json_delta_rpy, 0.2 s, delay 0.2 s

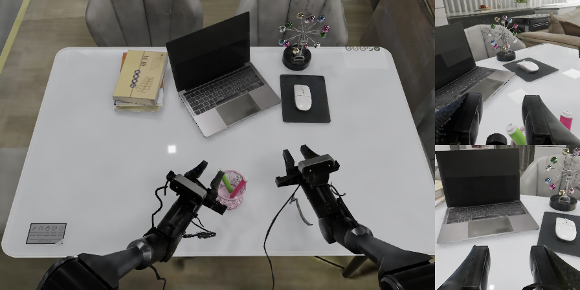R 408 -190 171, 95 25 -19, 25 -97 -1, 32. L 360 30 177, 84 -54 -9, -54 -83 -13, 31. Camera 11 29 955, 48 -2 -88, -3 -100 1

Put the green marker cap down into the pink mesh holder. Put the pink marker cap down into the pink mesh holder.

{"right": {"grip": 0.35}, "left": {"position": {"x": -0.6, "y": -0.2, "z": 0.0}, "grip": 0.36}}
